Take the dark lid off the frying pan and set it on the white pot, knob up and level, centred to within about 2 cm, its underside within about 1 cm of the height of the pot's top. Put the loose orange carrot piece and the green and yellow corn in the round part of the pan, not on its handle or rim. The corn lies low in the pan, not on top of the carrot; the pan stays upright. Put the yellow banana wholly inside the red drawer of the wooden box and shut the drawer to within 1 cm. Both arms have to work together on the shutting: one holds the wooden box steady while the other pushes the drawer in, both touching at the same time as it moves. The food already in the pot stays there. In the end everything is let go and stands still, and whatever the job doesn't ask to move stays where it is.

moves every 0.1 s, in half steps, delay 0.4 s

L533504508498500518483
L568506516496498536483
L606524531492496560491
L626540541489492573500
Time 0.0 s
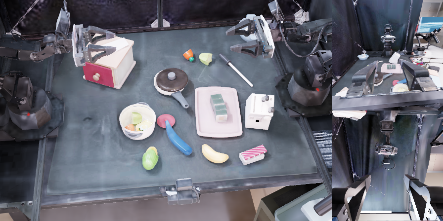C550 R544703486400499490510500400058 L463698481599493512512495401059

L624566551487490583500
L616578556487490583500
L599592562485488583500
L586598565483486582500
L565606566483484582500
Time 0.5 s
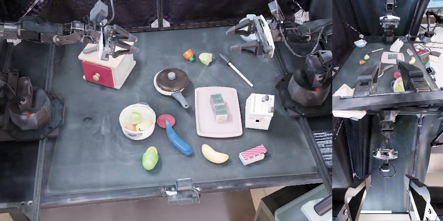C550 R544703486400499490510500400058 L481706485593533513515496401043

L550612567484484585500
L526612564483482580500
L510608562484482576500
L500584545490486551500
L500558529496490526500
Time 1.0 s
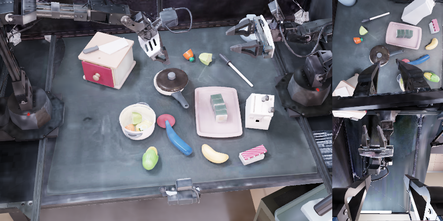C550 R544703486400500490510500400058 L501732497549587512525499403043

L505516515499494506500
L506490510
L506474508501496494500
L506472510502498492500
L506472508502496492500
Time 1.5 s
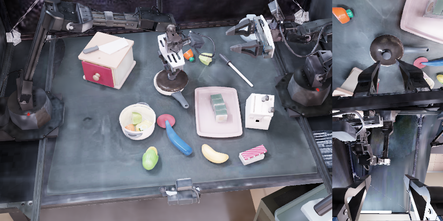C550 R544703486400500490510500400058 L502757506503600506533505406043

L506472508502496492500
L504472507501498494500
L507474506501498494500
L504482501
L502490500
hold
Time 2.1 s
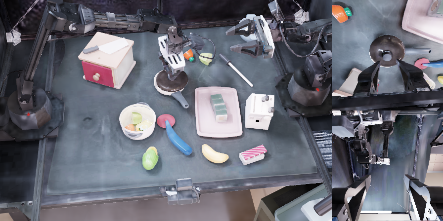C550 R544703486400500490510500400058 L502758506503600506533505406043

hold
hold
hold
L504516501
L507534504500500498500
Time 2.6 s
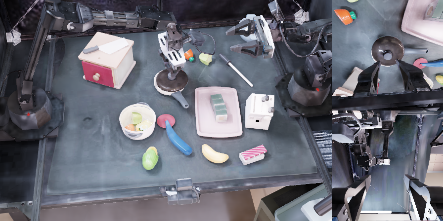C550 R544703486400500490510500400058 L502755507505600507534505406043

L507540504
L500550502
L494542501
L492534500499500506500
L492526500499500506500
L490526500499500506500
L490526500499500506500
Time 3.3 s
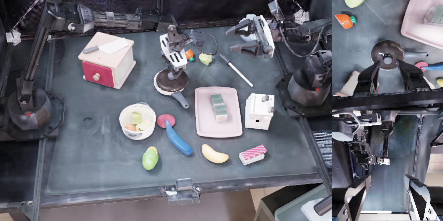C550 R544703486400500490510500400058 L505758508509599508534504406043

L490526500499500506500
L494520499
L496512499
L498506500
hold
hold
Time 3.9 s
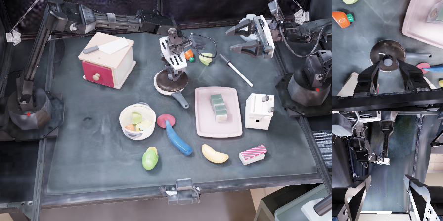C550 R544703486400500490510500400058 L504761508507599507534504406043

hold
hold
L500500500500500500467
L500500500500500500467
L500500500500500500480
L500500500500500500485
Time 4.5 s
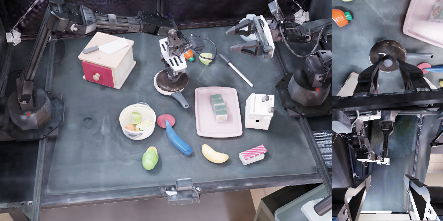C550 R544703486400500490510500400058 L504762507506600507534504406043

L500500500500500500485
L500500500500500500485
L504464501500500498490
L508428502501500494490
L505408495501500494490
L501400486502498492490
L472428442499492496490
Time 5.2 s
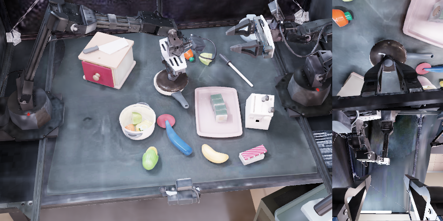C550 R544703486400500490510500400058 L504762507506600507534504406025

L448452404497486497490
L432472369494486499490
L428478360494486501490
L425480364494484501490
L423482363494482501490
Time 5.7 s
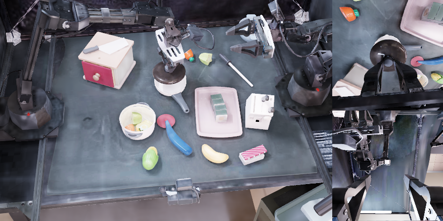C550 R544703486400500490510500400058 L500750504505600507539504408025

L427488370493484503490
L428498375495486505490
L450524416497492505490
L472546454
L491548486
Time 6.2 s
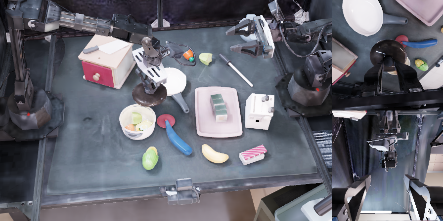C550 R544703486400500490510500400058 L483746475503600503553501415025

L496542493
L497528495
L497514495
L497508495
L497506495
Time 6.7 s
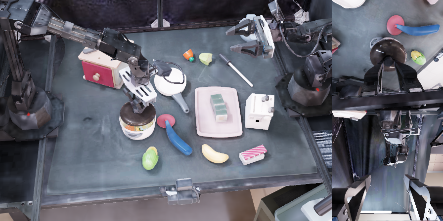C550 R544703486400500490510500400058 L476752462501600501557500418025

L497506495
L495506495
L497504495
L497502495
hold
hold
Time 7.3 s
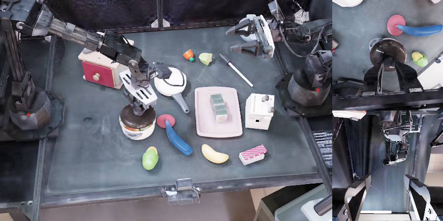C550 R544703486400500490510500400058 L476754462501600501557500418025

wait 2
L500500500498500500514
L502500500498500500512
R470492487480498487500 L501500502500500500508
R440484474459496472500
R405486451437496455500 L506464501501500496500
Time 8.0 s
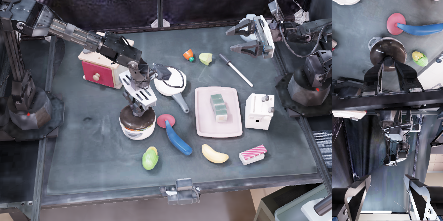C550 R544703486400500490510500400058 L475755461500600501557500418026

R385492437425498444500 L510428500499498494500
R378508425422506437500 L481432530508488492500
R377518418423512435500 L447454562518476492500
R383534413433520435500 L418480590526466494500
R387542410439524435500 L405492607530462493500
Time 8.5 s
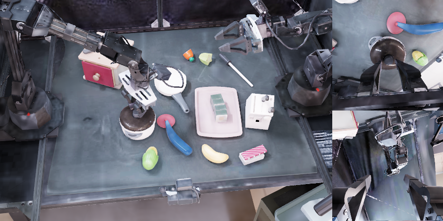C550 R532703481402517487507471405058 L475753461500600501557501418036

R399556405445530434500 L400500612531462491500
R406564400447536434500 L398502612533462489500
R421578398454542434500 L401514610534462487500
R432586396458544435500 L399524608534462487500
R450594398466548435500 L417540594527470490500
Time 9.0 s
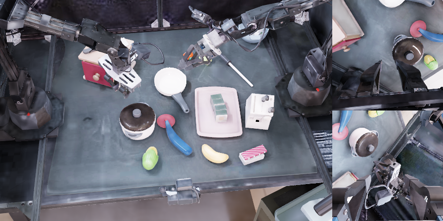C550 R506713463421558480463429441058 L461746476503599517573509432036

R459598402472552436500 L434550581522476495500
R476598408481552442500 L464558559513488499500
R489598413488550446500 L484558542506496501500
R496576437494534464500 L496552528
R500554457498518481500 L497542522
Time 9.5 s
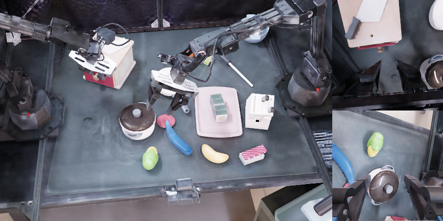C550 R491738442455587479413452489058 L440751499504592539590514458036

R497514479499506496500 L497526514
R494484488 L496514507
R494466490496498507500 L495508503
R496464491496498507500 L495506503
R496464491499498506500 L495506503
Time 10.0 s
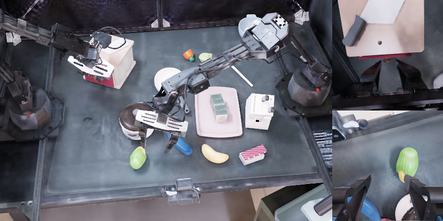C550 R489763429482597484403485520058 L438761506504590543591514462036

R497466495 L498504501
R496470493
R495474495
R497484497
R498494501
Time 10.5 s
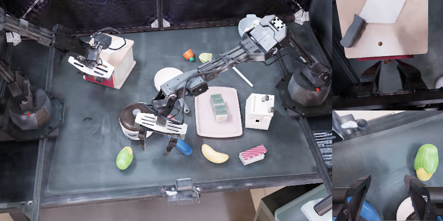C550 R489764429482597484403485520058 L438762507503590543591515462036

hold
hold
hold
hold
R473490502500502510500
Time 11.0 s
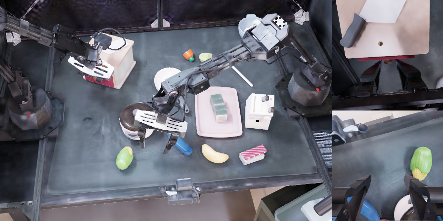C550 R488761428480597484403484520058 L437762507503590543591515462036

R441480505502506519500
R413478511504510526500
R401492518506510528500
R426526518507508516500
R453552516505506505500
R478552513
R489538512
R493524513
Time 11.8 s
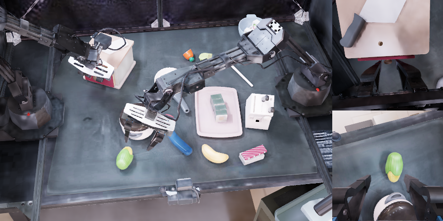C550 R475754428464592486408467523058 L437762507503590543591515462036

R495522513
R497524514
R497526512
R497518512
R498512508
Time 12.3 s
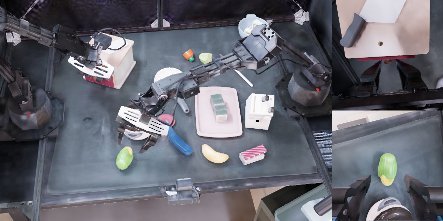C550 R471757428462591487409465524058 L437762507503590543591515462036

R499506504
R502504500
hold
hold
hold
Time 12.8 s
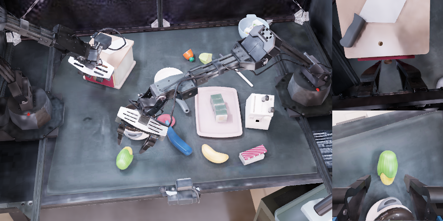C550 R470760429462592488409466525058 L437762507503590543591515462036

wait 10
R488512497
R479526493500500502500
R475540494
R477546495
R482544498
R486540499
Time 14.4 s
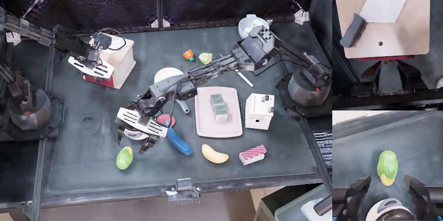C550 R470761429462592488409466525058 L437762507503590543591515462036

R490524500
R494510501
R494500501
R496500501
R496500501
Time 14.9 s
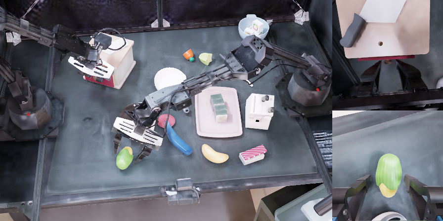C550 R467771428463592488409466525058 L437762507503590543591515462036

R496504499
R498502500
hold
hold
hold
R498498501500500500470 L502498500500500498472
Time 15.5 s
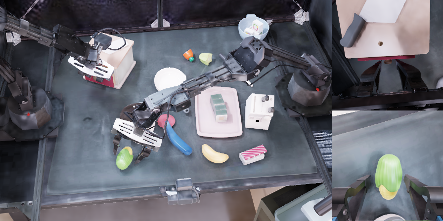C550 R466771428462592488409466525058 L437762507503590543591515462036

R498498501500500500470 L500500500500498500472
R500500500500500498481 L500500500500500500484
R502504499500500498484 L500498500500500500486
R498462500500500502484 L496500483500500498486
R492420498497500505485 L489498467501500496486
R496392507497500505490 L483500451
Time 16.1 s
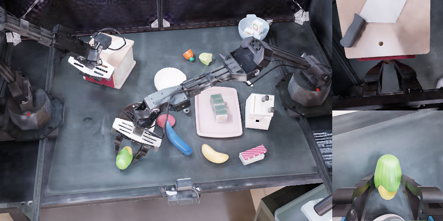C550 R466771428462592488409466525044 L437762507503590543591515462023

R501372515499498506490 L480500444
R512358538499496504490 L479502440
R522352556 L478502437498500500490
R534380592499496504490 L479502440
R546422621 L479502442
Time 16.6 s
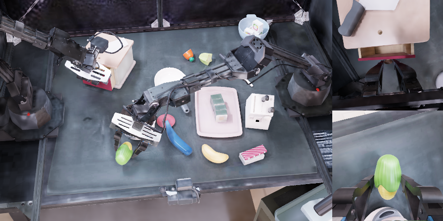C550 R466763429463592488409466525044 L435762501504590544592514463023

R554458640500496502490 L480504452
R556478646 L482504461
R559490645500498500490 L490502479498502501514
R560494641500498500490 L494502490498500501509
R558504639500496500490 L492504498499500504506
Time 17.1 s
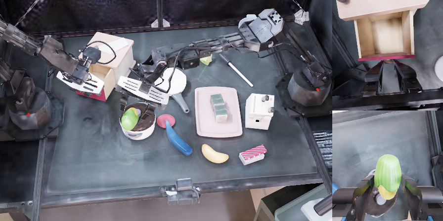C550 R472741446462592487409465521044 L431762489505590543592513463023

R558512639 L492508500501500506500
R557530636500498500490 L497478487500502502500
R558546632 L502448474498502500500
R554560623498498500490 L527436461495514503500
R551566618 L548440454494524509500
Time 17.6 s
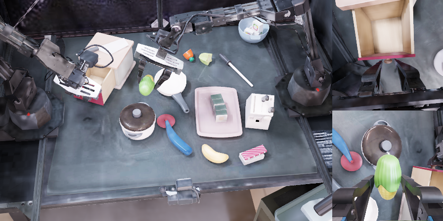C550 R484740479462592487408465518044 L430762485505591542592512463032

R534576576497500497490 L582446447489538510522
R520588537 L608452441485550511522
R511592505 L616456441484554509513
R508590494 L617458445482552506500
R507570496 L590470459487538503500
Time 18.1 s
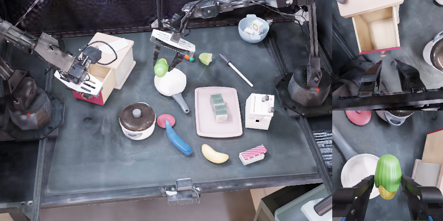C550 R494751508462592486408464516044 L435752479507592539588513453036

R507558496 L564480472491528502500
R508538494 L535488483494514501500
R509526496 L518492492496506499500
R507518496 L511494496
R507516496 L509494498
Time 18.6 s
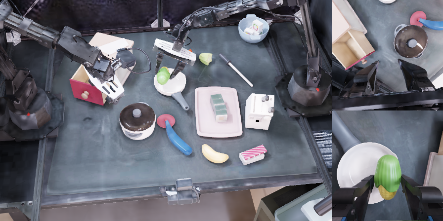C550 R495765511462591485408465516044 L456745468512596526563513423054

R507516496 L509496498
R508516494 L508496500
R507512496 L506496499
R504506499
R501504496
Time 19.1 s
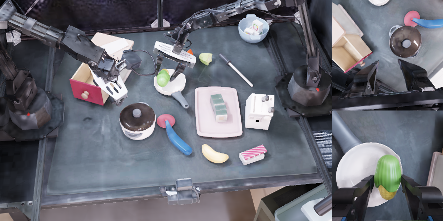C550 R495768511462591485408465516044 L458744466512596524559512420054

hold
hold
hold
hold
R500500498500500500514 L537498484496516499500
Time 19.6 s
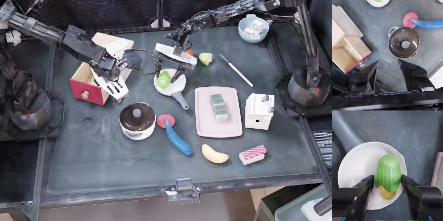C550 R496769510464592485407466516044 L459743466513596523559511420054

R500500498500500500508 L571498467492532498500
L608510449489548495500
L629522440487558495500
R509464504 L639530434487564493500
R519428508501500502500 L641530432488564491500
R535416535512490501500 L641528432489564487500
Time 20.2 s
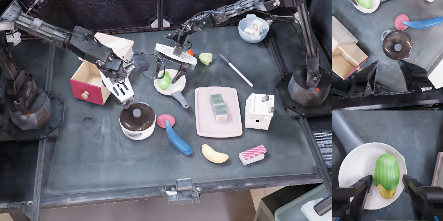C550 R496769510464592485407466516052 L467744462516597519547509412054

R550426559523482497500 L643526432487564485500
R571464601541464483504 L641524432490564481500
R587492631554448471500 L643522432490562479500
R590500642556442464500 L639516432491560475500
R585492645556442464500 L637512433492558473500
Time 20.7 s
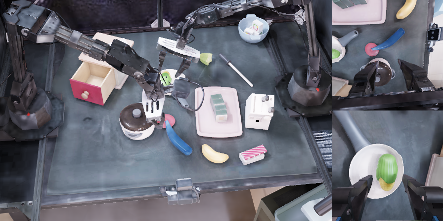C550 R500761511465593486406466510052 L497751448525597500496501400054

R555502607539460474500 L597522453494538482500
R528518572524478485500 L559528466494518488500
R509514539512492494500 L528510484496504493500
R505508524 L514490491497500495500
R503500515 L508478494
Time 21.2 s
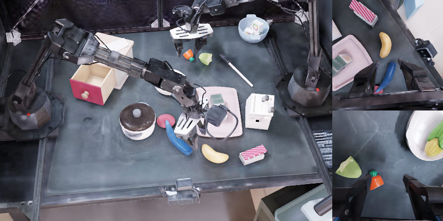C550 R518761536488599512407493463055 L526760434532593481448501414054

R503500513 L506476493
R504500511 L506476493497500495500
R504500511 L505478495
R504502509 L503480495
R501500506 L505480497
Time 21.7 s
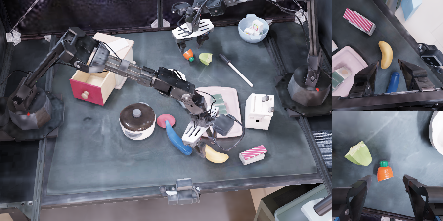C550 R520763542490598518410499456055 L531765432533592479444501417054

L505482497
L503482497
L502486499
L502492500
hold
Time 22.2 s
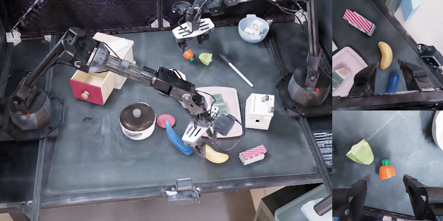C550 R521763543491598519410500457055 L531765431533592478445500417054

hold
hold
hold
R497524505 L512520494
R493548511 L522542487500500498500
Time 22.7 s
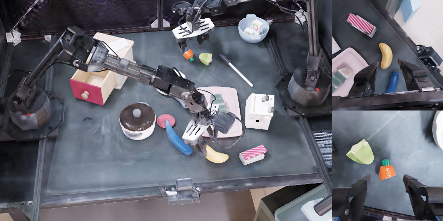C550 R521763543491598519410500457055 L532763431534591478445501417054

R495554513 L520562486
R498550510 L509576488501500504500
R501530504 L501556488501502506500
R502514500 L496538491
R504504501 L495526495
R504502501 L493526494
R504502499 L493526496
